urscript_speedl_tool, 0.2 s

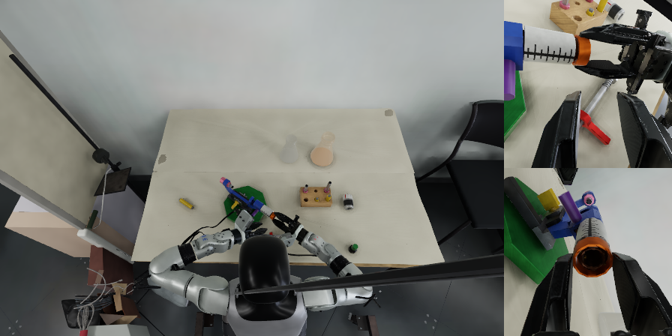R 61 951 380, -79 1 61, 25 -90 35, 28. L 11 936 337, 82 41 40, 55 -35 -76, 27. Camera 1053, -2 85 53, 100 3 0

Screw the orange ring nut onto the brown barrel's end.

speedl(in_tool([-0.001, -0.001, 0.002, 0.01, 0.00, 1.31]), a=5) # right
rq_move(255) # right
speedl(in_tool([0.000, 0.000, 0.000, 0.00, 0.00, 0.00]), a=5) # left
rq_move(170) # left
